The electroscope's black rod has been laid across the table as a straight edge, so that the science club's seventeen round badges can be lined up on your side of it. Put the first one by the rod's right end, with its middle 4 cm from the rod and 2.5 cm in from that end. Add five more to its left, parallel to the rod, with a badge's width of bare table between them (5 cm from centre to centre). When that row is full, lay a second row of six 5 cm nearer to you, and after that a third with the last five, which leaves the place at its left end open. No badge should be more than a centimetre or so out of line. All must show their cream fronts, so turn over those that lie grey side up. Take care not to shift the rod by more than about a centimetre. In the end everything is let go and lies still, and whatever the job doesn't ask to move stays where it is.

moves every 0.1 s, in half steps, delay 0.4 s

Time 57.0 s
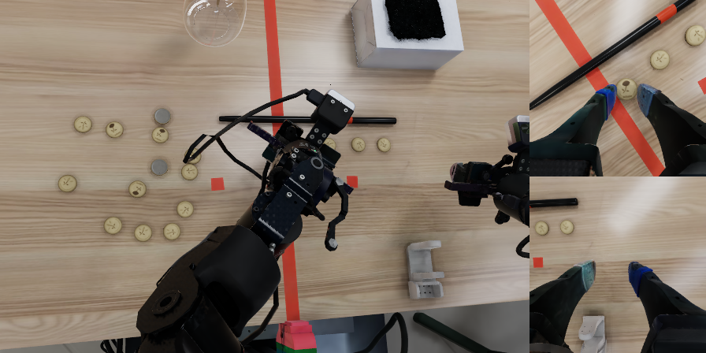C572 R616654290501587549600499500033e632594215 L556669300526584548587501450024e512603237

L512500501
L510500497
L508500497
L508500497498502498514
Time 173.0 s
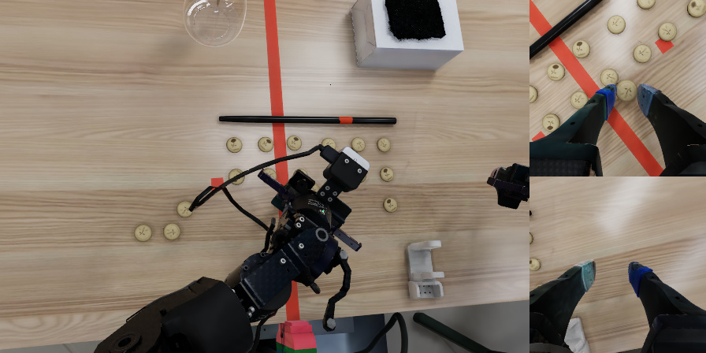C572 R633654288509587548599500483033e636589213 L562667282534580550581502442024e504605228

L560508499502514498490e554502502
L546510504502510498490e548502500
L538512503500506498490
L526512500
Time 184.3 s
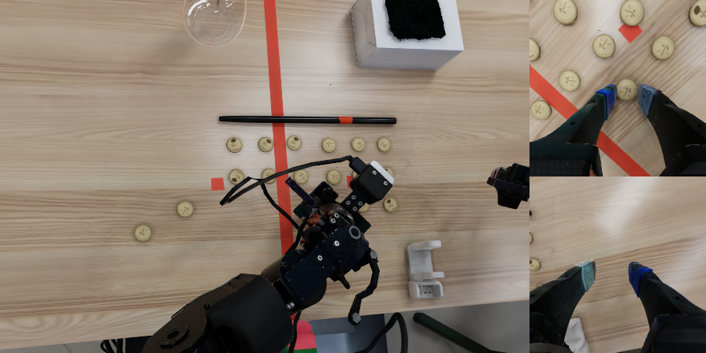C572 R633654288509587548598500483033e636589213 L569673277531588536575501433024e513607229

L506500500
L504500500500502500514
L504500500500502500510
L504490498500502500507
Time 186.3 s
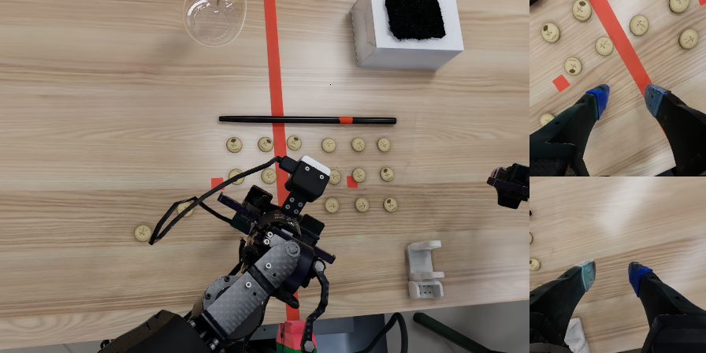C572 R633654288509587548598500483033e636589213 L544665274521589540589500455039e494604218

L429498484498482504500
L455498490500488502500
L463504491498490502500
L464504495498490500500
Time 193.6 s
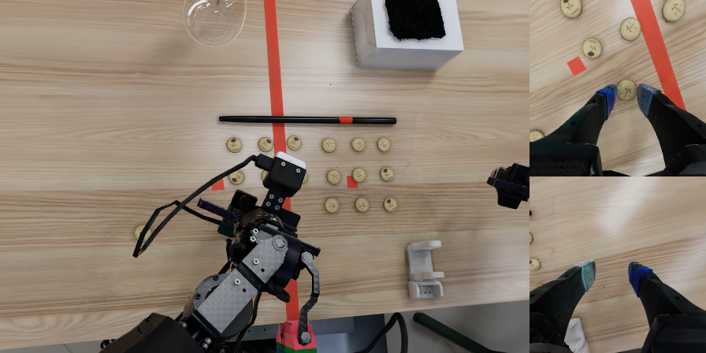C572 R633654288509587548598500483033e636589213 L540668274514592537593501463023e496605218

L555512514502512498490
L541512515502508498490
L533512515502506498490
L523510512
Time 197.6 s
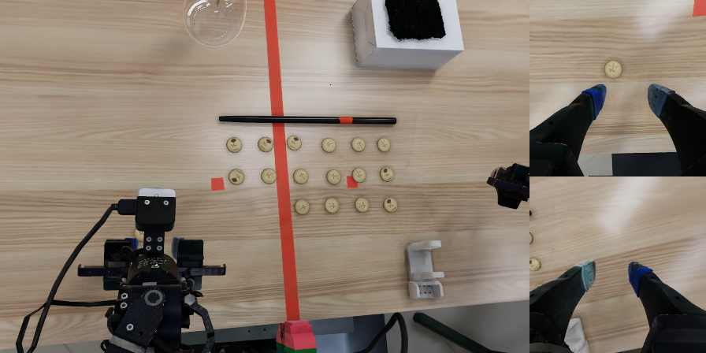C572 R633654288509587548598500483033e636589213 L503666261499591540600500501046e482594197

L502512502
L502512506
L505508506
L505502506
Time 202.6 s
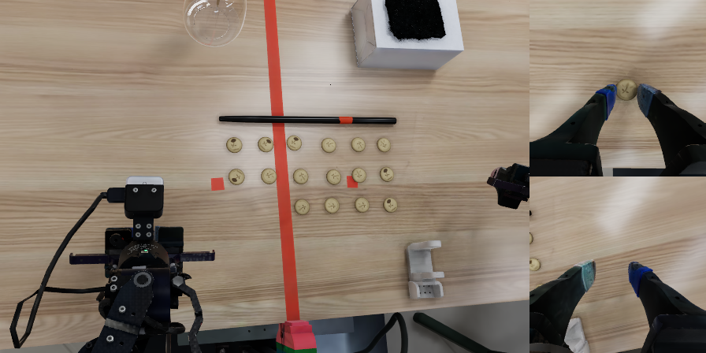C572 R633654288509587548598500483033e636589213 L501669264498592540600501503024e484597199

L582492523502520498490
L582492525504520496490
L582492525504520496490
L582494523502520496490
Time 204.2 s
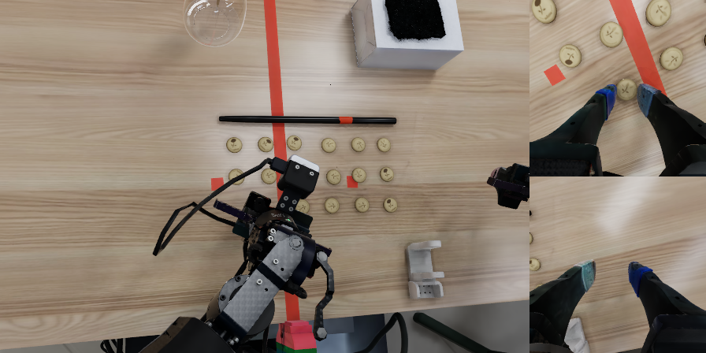C572 R633654288509587548598500483033e636589213 L545672274514592537593501463024e503608217

L508500503
L508500501
L508500501500502500514
L508500501500502500511
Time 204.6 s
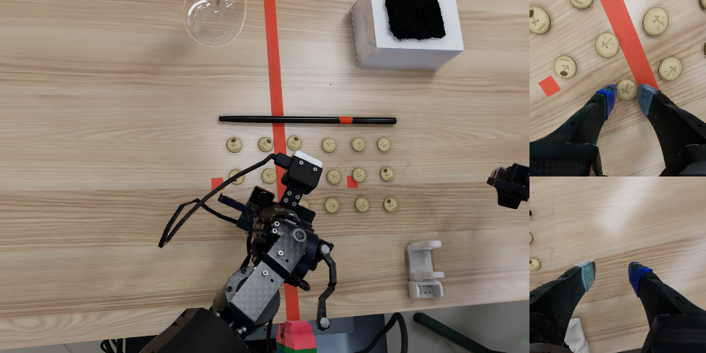C572 R633654288509587548598500483033e636589213 L546674276514592538593501462024e505608218

L506490500500502498507
L504480500
L494474504502498498500
L477474506504496500500
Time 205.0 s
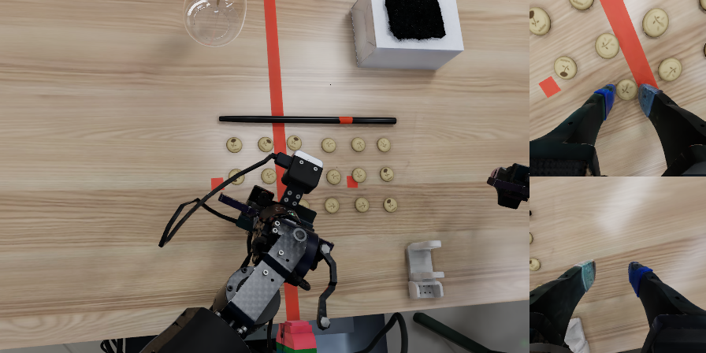C572 R633654288509587548598500483033e636589213 L546674276514592538593501462030e505608218

L457478507504490500500
L443480505502486500500
L431482505502484502500
L429484506504484502500
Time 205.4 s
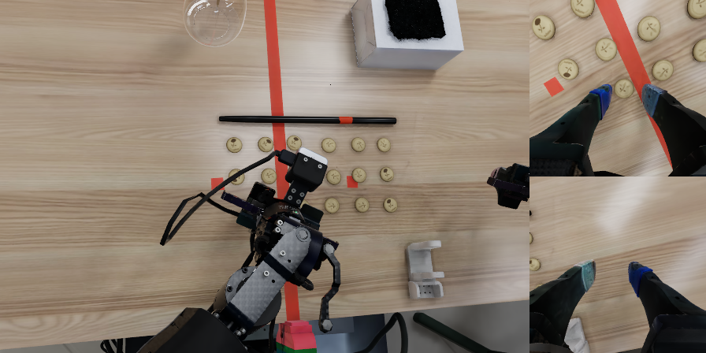C572 R633654288509587548598500483033e636589213 L546670277515591538593500462033e503607218

L427484506504484500500
L425484506504484500500
L425482508504484500500
L427484508504484502500
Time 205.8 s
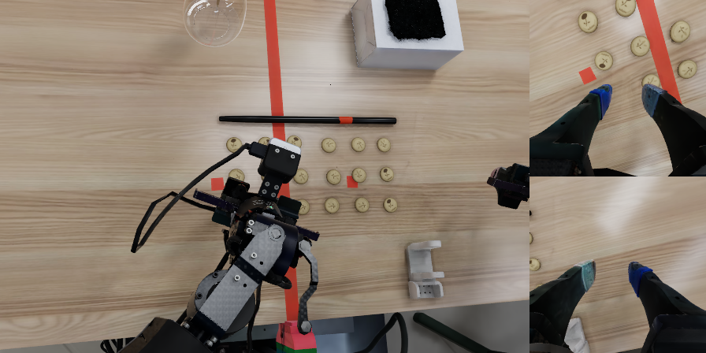C572 R633654288509587548598500483033e636589213 L536666278512590541596501471033e497606215

L427484508504484502500
L427482508504484500500
L427482508504484500500
L427482508504484500500
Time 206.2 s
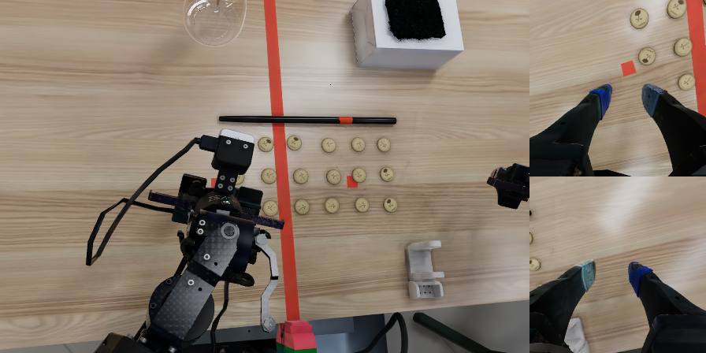C572 R633654288509587548598500483033e636589213 L522663280507590544599501483033e491603212

L429484508504484500500
L433484509504486502500
L455490504502490502500
L464492503502492500500
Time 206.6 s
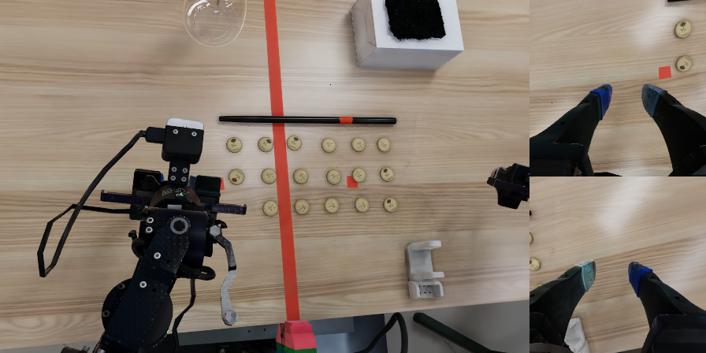C572 R633654288509587548598500483033e636589213 L508659281501589546600501495033e486600209

L468492503502492498500
L464492503502492500500
L476496502
L482498503502498502500
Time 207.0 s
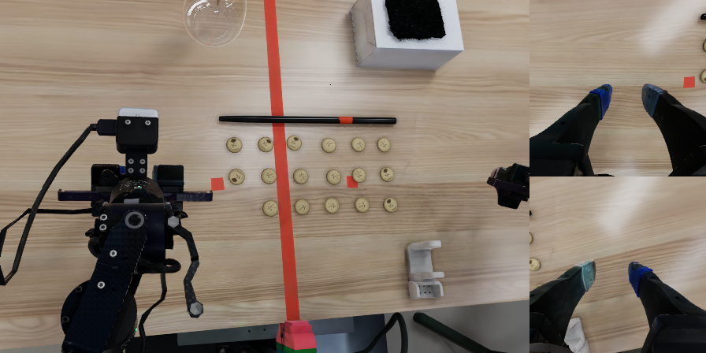C572 R633654288509587548598500483033e636589213 L497656283497588548600501504033e483598208

L484498503
L484496503502496500500
L482496503
L486498501
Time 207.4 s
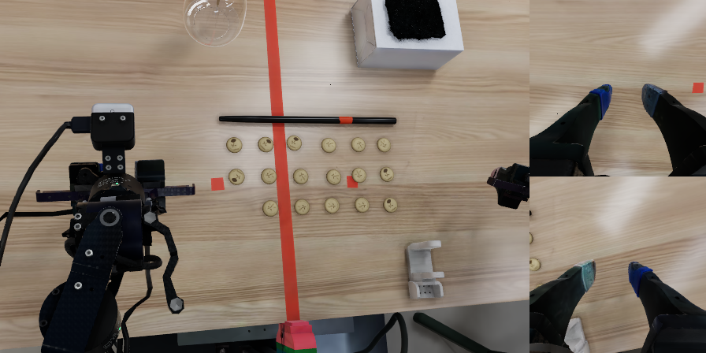C572 R633654288509587548598500483033e636589213 L492655283495587549600501509033e482596207

L488500501500498500500
L488498501
L492498501
L496498502
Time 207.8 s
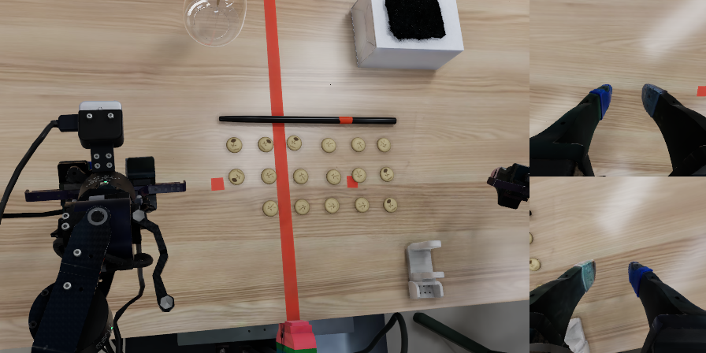C572 R633654288509587548598500483033e636589213 L489654284494587549599501511033e481596207

hold
hold
hold
hold
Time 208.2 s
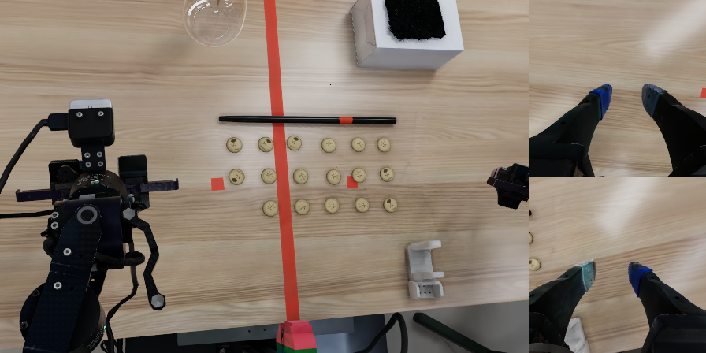C572 R633654288509587548598500483033e636589213 L487654284493587549599501512033e480595207

hold
hold
hold
hold
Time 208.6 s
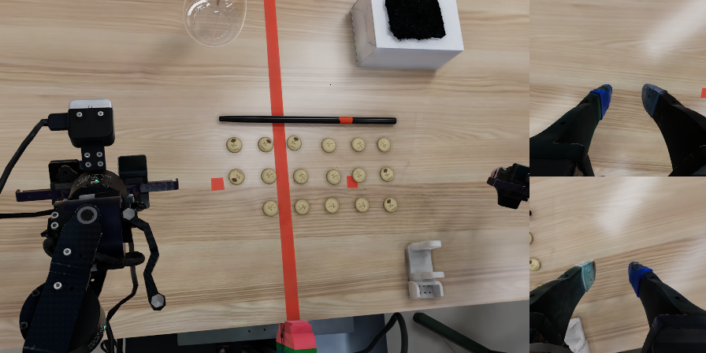C572 R633654288509587548598500483033e636589213 L487654284493587549599501512033e480595207

hold
hold
hold
hold
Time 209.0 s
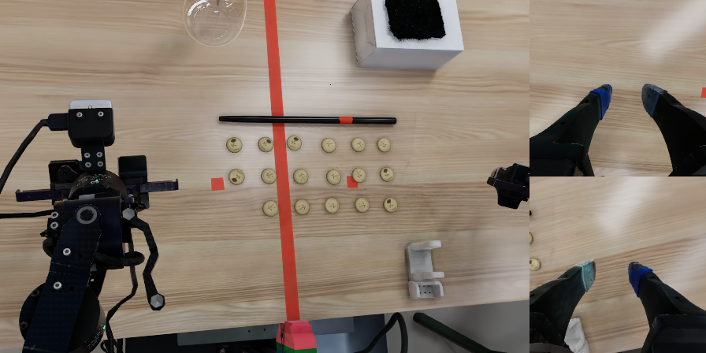C572 R633654288509587548598500483033e636589213 L487654284493587549599501512033e480595207

done
